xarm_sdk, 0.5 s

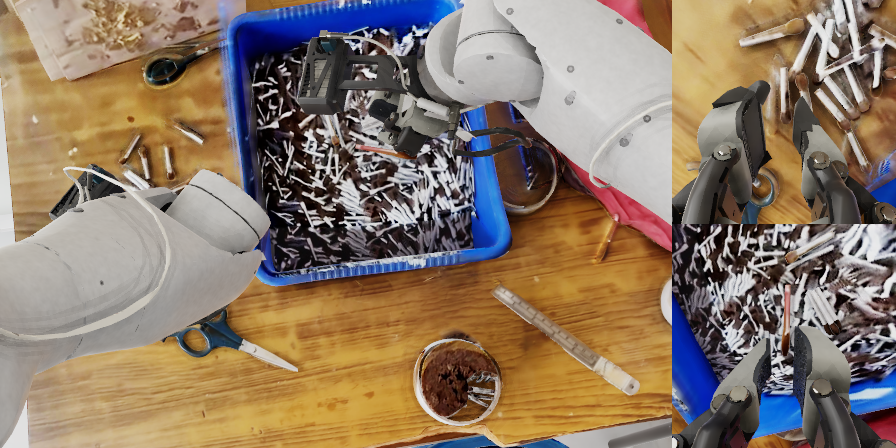R 558 -68 117, 11 33 -94, 95 -32 0, 14. L 488 186 20, 26 27 -93, 73 -69 1, 14. Camera 190 45 962, 31 -5 -95, -15 -99 0
right.set_servo_cartesian([557.7, -67.6, 116.6, -179.9, -20.2, 71.0])
right.set_gripper_position(101)
left.set_servo_cartesian([488.4, 185.8, 20.0, 179.6, -21.9, 46.8])
left.set_gripper_position(100)

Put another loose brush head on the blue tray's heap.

right.set_servo_cartesian([559.0, -68.0, 135.7, -180.1, -20.2, 70.9])
right.set_gripper_position(95)
left.set_servo_cartesian([488.6, 185.9, 14.9, 179.5, -22.0, 46.7])
left.set_gripper_position(93)
